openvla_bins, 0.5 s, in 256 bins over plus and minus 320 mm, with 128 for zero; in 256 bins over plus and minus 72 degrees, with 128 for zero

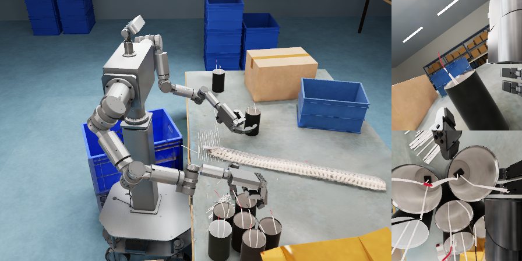R 216 309 1598, -14 93 34, -75 -32 58, 65, tips -104 -30 155, -147 -114 143, -125 -135 148, -52 -80 42, -34 -101 42. L 298 -92 2234, 81 -40 43, 56 30 -77, 121, tips -106 25 157, -172 156 140, -148 177 141, -47 83 41, -29 104 40. Camera 1325, 0 -83 -56

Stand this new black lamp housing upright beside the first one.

120 106 144 128 121 124 87 128 128 128 128 128 128 128 128 128 128 128 128 128 128 128 99 130 102 129 155 148 204 128 126 128 125 131 126 125 131 126 128 128 128 128 128 128
